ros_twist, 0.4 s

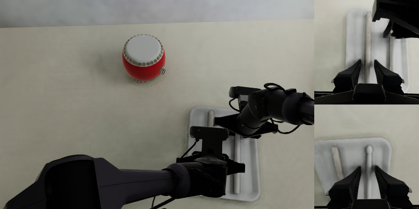R 292 -221 27, 10 -1 -100, -11 -99 0, 37. L 209 -132 30, 42 -17 -89, -12 -98 13, 37. Camera 17 6 706, 47 1 -88, 2 -100 0

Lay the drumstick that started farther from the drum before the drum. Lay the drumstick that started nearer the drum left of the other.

right_twist: {linear: {x: 0.000, y: -0.002, z: 0.000}, angular: {x: 0.00, y: -0.01, z: 0.01}}
right_gripper: {position: 0.000}
left_twist: {linear: {x: 0.000, y: 0.000, z: 0.005}, angular: {x: 0.01, y: -0.01, z: 0.00}}
left_gripper: {position: 0.000}
